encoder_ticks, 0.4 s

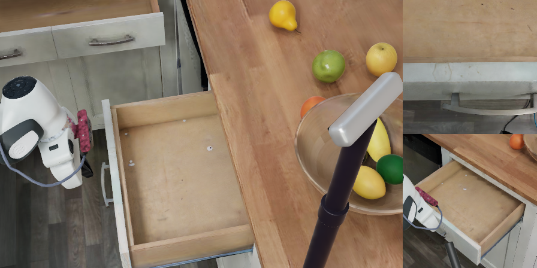R joints -5 14 -1 -150 -41 182 79, 480 12 -100, 29 0 -96, -1 -100 -1, 0. Camera 569 -903 1107, 13 63 -77, 98 -21 0
1991,2208,2031,341,1587,4121,2952,0

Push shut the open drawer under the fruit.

2074,2277,1945,419,1560,4159,2990,0
